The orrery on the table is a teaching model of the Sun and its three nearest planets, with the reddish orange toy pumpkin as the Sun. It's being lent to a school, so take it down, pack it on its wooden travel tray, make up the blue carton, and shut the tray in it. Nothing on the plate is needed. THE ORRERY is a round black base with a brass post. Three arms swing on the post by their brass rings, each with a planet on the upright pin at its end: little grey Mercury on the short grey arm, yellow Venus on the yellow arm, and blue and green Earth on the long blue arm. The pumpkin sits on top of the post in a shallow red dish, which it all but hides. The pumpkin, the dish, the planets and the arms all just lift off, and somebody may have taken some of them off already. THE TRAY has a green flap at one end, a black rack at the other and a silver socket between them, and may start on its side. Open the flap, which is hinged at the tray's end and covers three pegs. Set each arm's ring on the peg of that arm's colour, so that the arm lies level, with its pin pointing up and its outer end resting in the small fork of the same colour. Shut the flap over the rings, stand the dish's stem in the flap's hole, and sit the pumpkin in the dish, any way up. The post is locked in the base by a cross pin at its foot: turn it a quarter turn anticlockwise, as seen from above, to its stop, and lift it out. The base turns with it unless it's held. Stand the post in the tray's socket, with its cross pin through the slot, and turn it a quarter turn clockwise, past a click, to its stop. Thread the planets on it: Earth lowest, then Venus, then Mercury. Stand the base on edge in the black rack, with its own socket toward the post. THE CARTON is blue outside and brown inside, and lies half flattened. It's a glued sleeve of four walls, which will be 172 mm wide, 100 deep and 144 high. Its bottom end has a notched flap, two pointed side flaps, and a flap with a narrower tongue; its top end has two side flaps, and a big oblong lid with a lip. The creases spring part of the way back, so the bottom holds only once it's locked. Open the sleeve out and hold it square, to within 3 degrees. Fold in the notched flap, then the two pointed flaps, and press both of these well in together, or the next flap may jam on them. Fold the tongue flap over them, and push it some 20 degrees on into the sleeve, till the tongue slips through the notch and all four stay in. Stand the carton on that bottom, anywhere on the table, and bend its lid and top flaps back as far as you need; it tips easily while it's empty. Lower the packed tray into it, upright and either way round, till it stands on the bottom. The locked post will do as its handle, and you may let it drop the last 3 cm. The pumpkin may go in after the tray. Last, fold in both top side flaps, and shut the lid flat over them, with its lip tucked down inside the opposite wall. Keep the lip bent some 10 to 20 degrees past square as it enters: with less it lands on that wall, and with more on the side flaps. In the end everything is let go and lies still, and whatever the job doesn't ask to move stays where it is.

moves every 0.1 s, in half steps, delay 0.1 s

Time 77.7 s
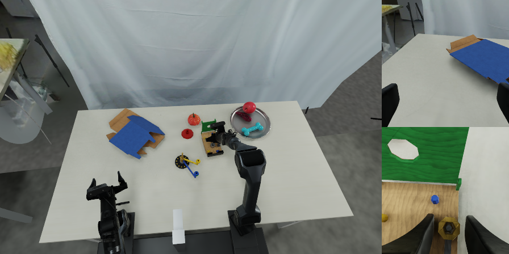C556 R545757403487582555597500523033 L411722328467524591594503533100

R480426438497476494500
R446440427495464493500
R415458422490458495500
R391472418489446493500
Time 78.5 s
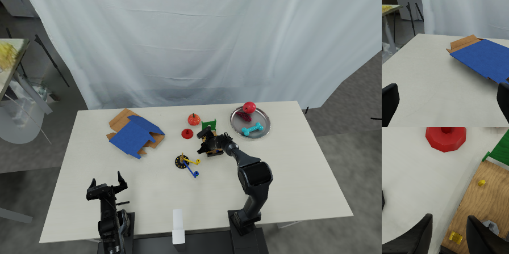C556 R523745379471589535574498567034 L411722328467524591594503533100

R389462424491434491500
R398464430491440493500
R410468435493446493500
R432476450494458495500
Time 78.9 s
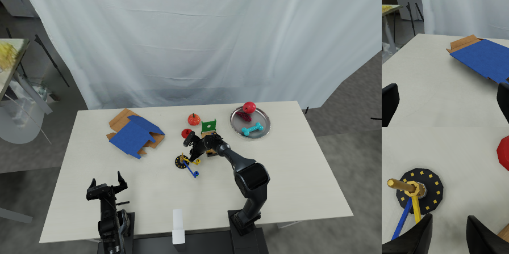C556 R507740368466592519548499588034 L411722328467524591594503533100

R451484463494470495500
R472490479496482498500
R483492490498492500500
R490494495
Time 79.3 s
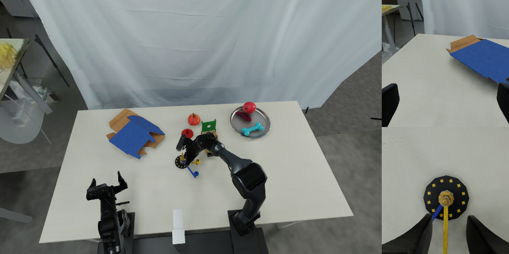C556 R502739364465593513537501593034 L411722328467524591594503533100

R492494497
R492494497
R492494497
R492494497
R494496499
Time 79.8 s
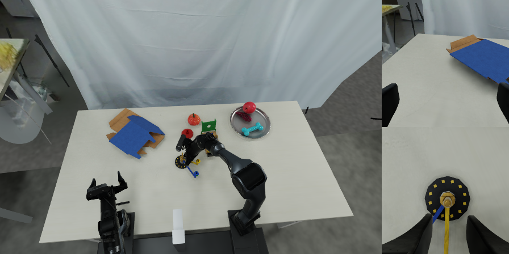C556 R501738363465593513536501593034 L411722328467524591594503533100

hold
hold
hold
hold
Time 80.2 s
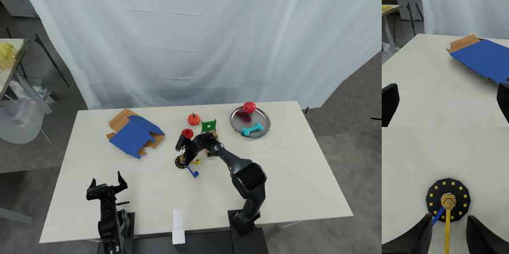C556 R501738363465593513536501593034 L411722328467524591594503533100

R492522503
R486538505
R485540507
R485538509
R489536507
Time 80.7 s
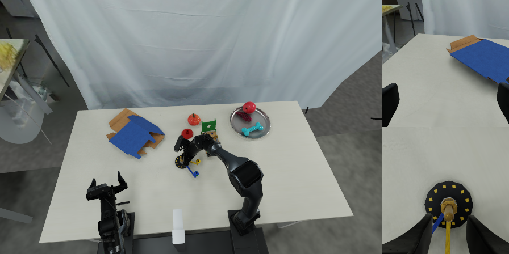C556 R498743364465593512536502593034 L411722328467524591594503533100

R491536505
R494532503
R498524502
R498522502
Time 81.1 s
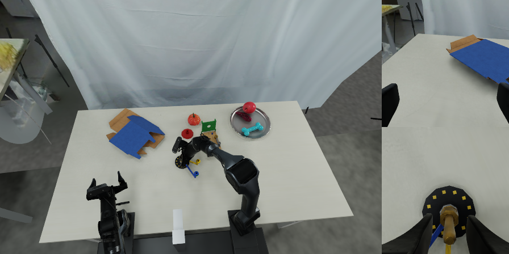C556 R496748365465593512536502593034 L411722328467524591594503533100

R498522502
R498524502
R498524500
R500518500
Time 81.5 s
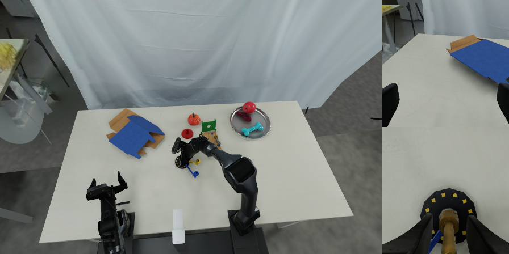C556 R495750365464593512536502593034 L411722328467524591594503533100

R502512498
R504508498
R504508498500498498495
R504508498500498498495
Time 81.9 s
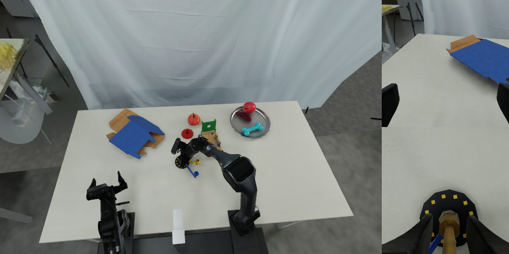C556 R495751365464593512536502593032 L411722328467524591594503533100

R504506498500498498494
R504504498500498500494
R502504500500500500494
R502502500500500500494
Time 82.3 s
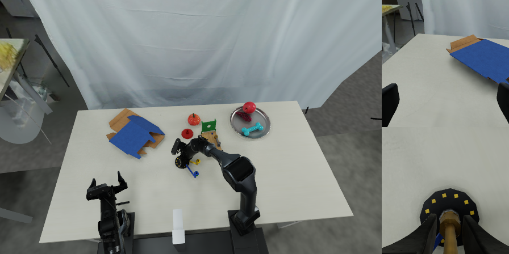C556 R495752365465593512535502594024 L411722328467524591594503533100

R502500502502502500494
R502500502500500500494
R502500500500500500494
R502500500500500500495
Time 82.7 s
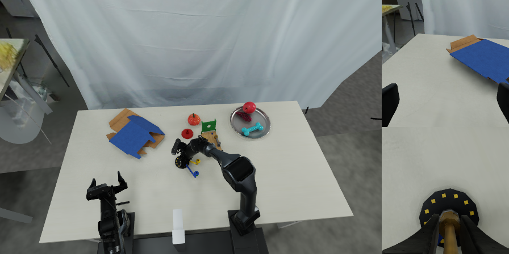C556 R495752365465593512535501594020 L411722328467524591594503533100

R502500500500500500495
R502500500500500500507
hold
hold
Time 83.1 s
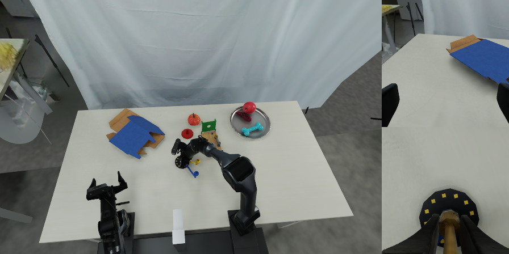C556 R495752365465593512535501594020 L411722328467524591594503533100

hold
R502476500
R504450502
R504422500
R502402504
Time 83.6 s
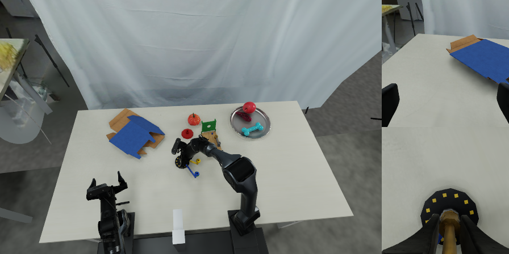C556 R496748365464593512535502594020 L411722328467524591594503533100

R500394504
R502394504
R502424504
R502454504
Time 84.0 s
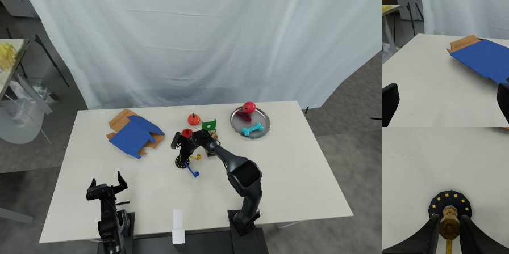C556 R496733365465593511534502594020 L411722328467524591594503533100

R500478504
R500484504
R499486506
R500490504
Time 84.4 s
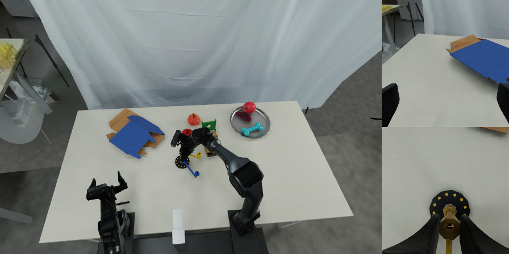C556 R496731365465593511535502594020 L411722328467524591594503533100

R498494502
hold
hold
hold
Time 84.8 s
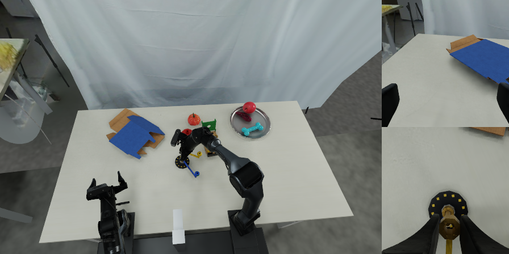C556 R496731365465593512535501594020 L411722328467524591594503533100

R526500528500522498500
R551500557498544498500
R571502581498562496500
R578508589498568496500
R578526589496570496500
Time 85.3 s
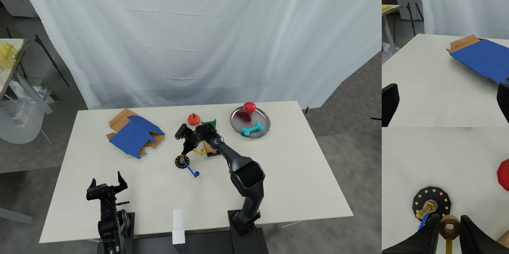C556 R505729375471593521560501580020 L411722328467524591594503533100

R578540589496570496500
R576560589498568496500
R576574589498566496500
R574584589500564496500
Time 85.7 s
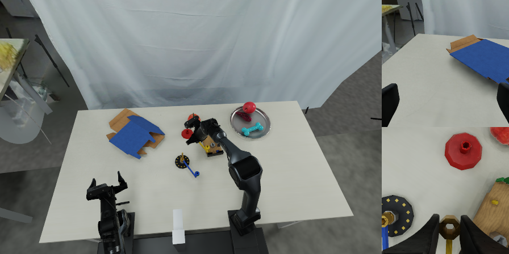C556 R517737388483595527585500552020 L411722328467524591594503533100

R572590587500564496500
R556580569500550498500
R541570552502536498500
R521544530502520500500
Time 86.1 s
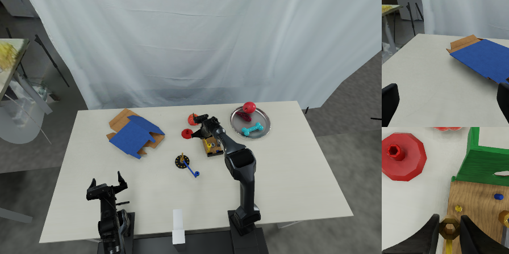C556 R527750399495595529597498524020 L411722328467524591594503533100

R509524517502508500500
R501510510
R499506508
R499506506
